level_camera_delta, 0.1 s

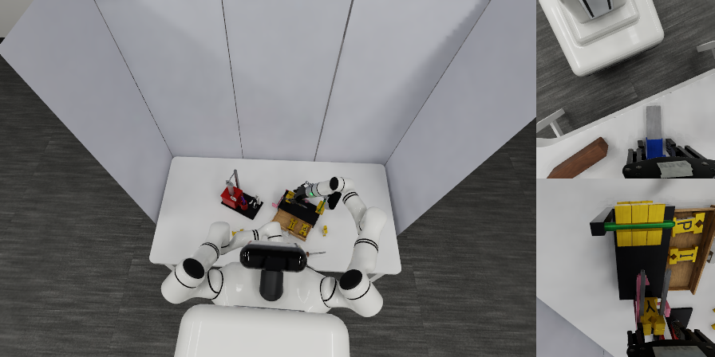R 120 1297 624, -48 84 26, -50 -2 -87, 50. L 42 1440 410, 6 99 13, -91 0 41, 37. Camera 1458, 0 88 48, 100 0 0

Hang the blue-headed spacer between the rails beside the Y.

R515485497501500499501 L500503501500500500501
